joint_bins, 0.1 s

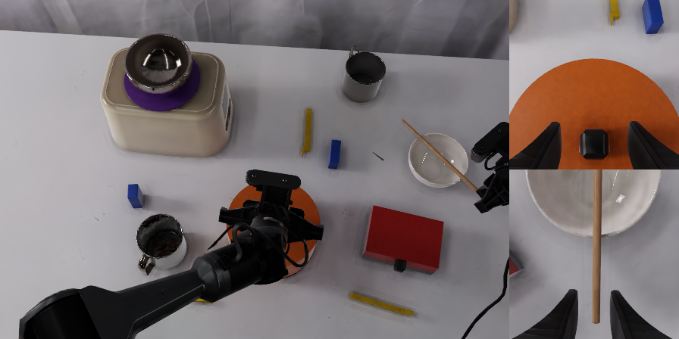R joints -26 117 -92 14 65 -67, 421 -390 100, 18 16 -97, 67 -74 0, 23. L joints -57 106 -75 40 43 -72, 337 -4 132, 59 -6 -80, -12 -99 -1, 46. Camera 5 6 981, 43 3 -90, 7 -100 0

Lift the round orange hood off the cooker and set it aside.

128 128 128 128 128 128 62 128 130 130 132 125 124 117
